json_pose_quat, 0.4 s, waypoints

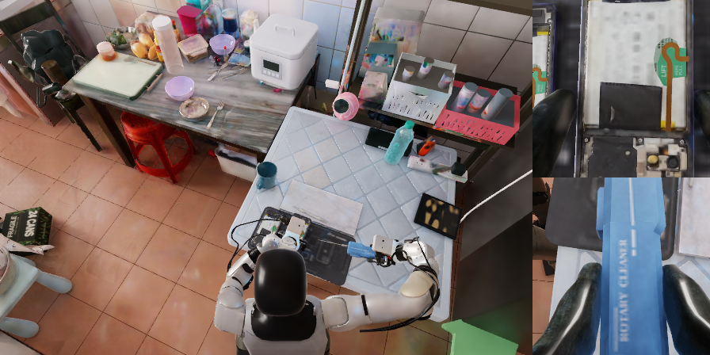R 208 -300 147, 31 55 -78, 94 -29 17, 35. L 307 -55 60, 55 -24 -80, -42 -91 -2, 74. Camera -160 27 1158, 55 1 -83, -1 -100 -2
{"right": {"position": [0.208, -0.300, 0.147], "rotation": [0.127, -0.743, -0.581, -0.308], "gripper": 0.035}, "left": {"position": [0.307, -0.055, 0.060], "rotation": [0.060, 0.927, -0.206, 0.308], "gripper": 0.074}}

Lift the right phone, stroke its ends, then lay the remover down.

{"right": {"position": [0.209, -0.298, 0.147], "rotation": [0.127, -0.742, -0.582, -0.307], "gripper": 0.015}, "left": {"position": [0.388, -0.016, 0.091], "rotation": [0.071, 0.898, -0.192, 0.390], "gripper": 0.060}}
